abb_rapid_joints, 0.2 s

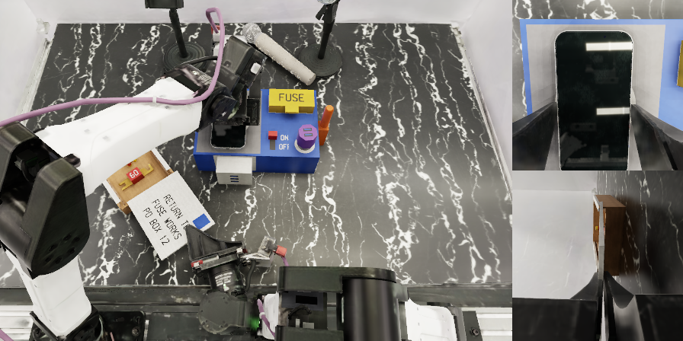R joints 85 131 45 71 69 100, 178 119 52, 95 28 -9, -7 -7 -99, 4. L joints -37 114 90 -32 -23 -28, 415 56 106, 64 -1 -77, -3 -100 -1, 71. Camera -2 1 717, 42 0 -91, 0 -100 0
T_ROB_R: MoveAbsJ [85.0,130.6,45.2,71.5,68.6,100.3], vmax, fine, tool0;
T_ROB_R: g_MoveTo 3.5;
T_ROB_L: MoveAbsJ [-37.0,114.0,89.6,-32.2,-22.6,-28.1], vmax, fine, tool0;
T_ROB_L: g_MoveTo 70.9;

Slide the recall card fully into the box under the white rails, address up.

T_ROB_R: MoveAbsJ [84.9,133.1,46.6,74.0,66.9,99.2], vmax, fine, tool0;
T_ROB_R: g_MoveTo 0.0;
T_ROB_L: MoveAbsJ [-37.2,114.2,88.6,-30.8,-22.8,-28.2], vmax, fine, tool0;
T_ROB_L: g_MoveTo 29.4;
